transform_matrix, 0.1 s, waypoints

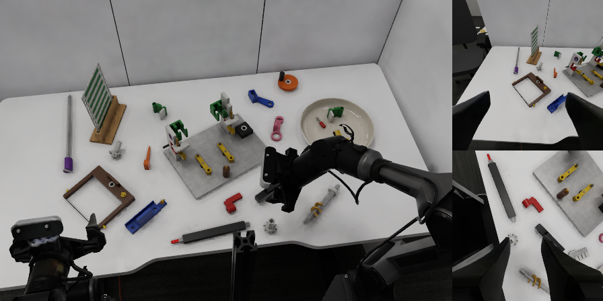R 202 -116 151, 17 41 -89, 97 -22 8, 41. L 111 310 248, 88 5 -46, 5 -100 1, 100. Camera -291 43 1039, 57 -6 -82, -10 -99 0
right matrix: 0.165 0.971 0.170 0.202 0.882 -0.223 0.415 -0.116 0.441 0.082 -0.894 0.151; gripper: 0.041
left matrix: 0.464 0.054 0.884 0.111 0.030 -0.999 0.046 0.310 0.886 0.005 -0.465 0.248; gripper: 0.100

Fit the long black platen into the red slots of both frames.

right matrix: -0.039 0.999 0.021 0.197 0.927 0.028 0.375 -0.065 0.374 0.034 -0.927 0.091; gripper: 0.040
